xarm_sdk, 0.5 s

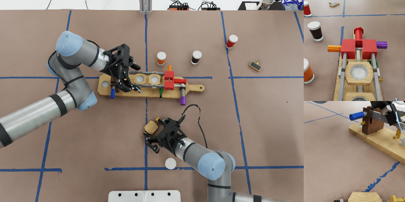R 357 -26 11, 54 59 -60, 73 -68 0, 75. L 547 26 81, -3 -68 -73, -100 5 0, 87. Camera 173 -11 813, 35 -2 -94, -2 -100 2
right.set_servo_cartesian([357.1, -26.4, 11.2, 179.7, -53.1, 47.5])
right.set_gripper_position(727)
left.set_servo_cartesian([546.9, 25.9, 81.1, -179.8, -42.7, -93.1])
left.set_gripper_position(847)

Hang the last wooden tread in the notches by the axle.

right.set_servo_cartesian([361.8, -24.2, 47.5, 185.3, -52.3, 41.3])
right.set_gripper_position(342)
left.set_servo_cartesian([546.9, 24.9, 88.3, -179.7, -42.8, -93.2])
left.set_gripper_position(850)
